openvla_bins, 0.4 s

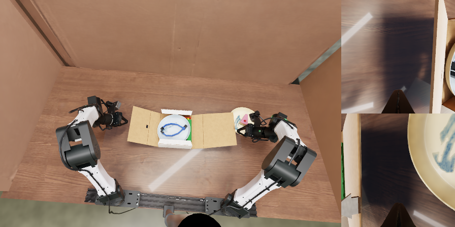R 364 94 918, -57 5 82, 79 28 54, 0. L -243 44 936, 59 13 80, 80 -20 -56, 0. Camera 932, 2 -44 -90

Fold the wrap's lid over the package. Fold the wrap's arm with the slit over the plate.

128 128 128 127 129 128 0 128 130 132 129 128 128 1
